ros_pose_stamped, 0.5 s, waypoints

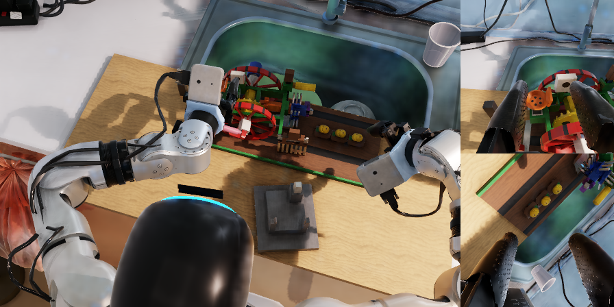R 349 -228 140, 51 31 -80, 51 64 57, 51. L 413 52 165, 96 -7 -27, -7 -100 2, 42. Camera -90 -50 860, 47 8 -88, 16 -99 0
right_pose: {position: {x: 0.3488, y: -0.2278, z: 0.1405}, orientation: {x: 0.343, y: 0.886, z: 0.249, w: 0.189}}
right_gripper: {position: 0.0514}
left_pose: {position: {x: 0.4133, y: 0.0524, z: 0.1648}, orientation: {x: 0.795, y: -0.024, z: 0.605, w: 0.028}}
left_gripper: {position: 0.0418}

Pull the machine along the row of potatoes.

right_pose: {position: {x: 0.3763, y: -0.0946, z: 0.1705}, orientation: {x: 0.167, y: 0.918, z: 0.116, w: 0.341}}
right_gripper: {position: 0.0456}
left_pose: {position: {x: 0.3908, y: 0.1427, z: 0.1924}, orientation: {x: 0.760, y: -0.244, z: 0.564, w: 0.209}}
left_gripper: {position: 0.0423}
